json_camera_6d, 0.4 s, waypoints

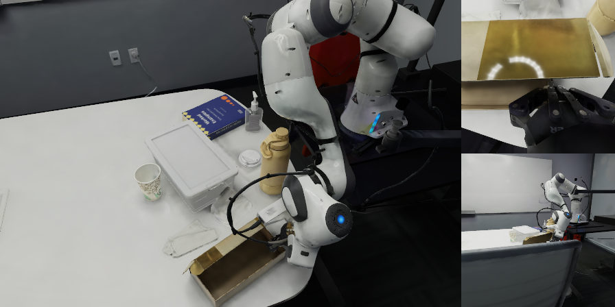R 135 263 1007, -28 35 89, 81 -41 42, 4. Camera 935, 0 -71 -70
{"arm": {"position": [0.135, 0.263, 1.007], "rotation": [-0.516, -0.839, 0.172, 0.811, -0.413, 0.415], "gripper": 0.004}}

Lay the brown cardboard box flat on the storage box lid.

{"arm": {"position": [0.105, 0.143, 0.924], "rotation": [-0.160, -0.949, 0.273, 0.983, -0.129, 0.128], "gripper": 0.000}}
